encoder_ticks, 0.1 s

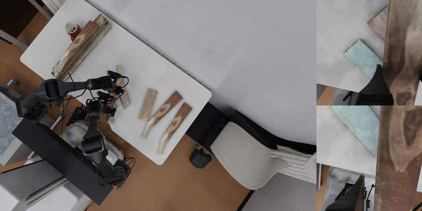R joints 50 123 -72 -2 43 36, 234 -15 120, -1 -1 -100, 30 -95 1, 99. L joints -37 140 -104 2 60 -57, 360 22 112, -2 1 -100, 29 -96 -2, 54. Camera 356 -325 1443, 7 5 -100, 59 -81 0
2620,3447,1232,2023,2540,2461,99,1629,3637,868,2073,2729,1400,54

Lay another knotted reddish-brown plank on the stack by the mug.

2616,3425,1239,2024,2556,2457,99,1632,3631,873,2074,2727,1403,14
